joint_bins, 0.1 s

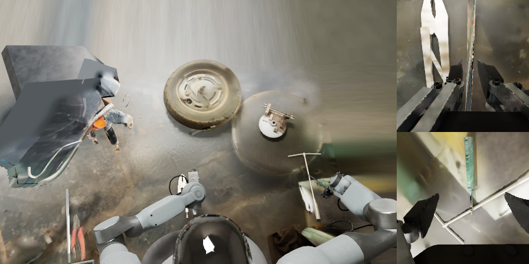R joints 3 25 -96 62 -131 11 9, 371 -631 106, 25 -19 -95, -73 61 -31, 85. L joints 35 -70 40 -82 -98 24 -65, 355 33 71, 18 0 -98, 0 -100 0, 20. Camera 70 24 1612, 37 -1 -93, -3 -100 0

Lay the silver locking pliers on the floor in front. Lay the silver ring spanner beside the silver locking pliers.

128 128 128 128 128 128 128 236 128 128 128 128 128 128 128 0
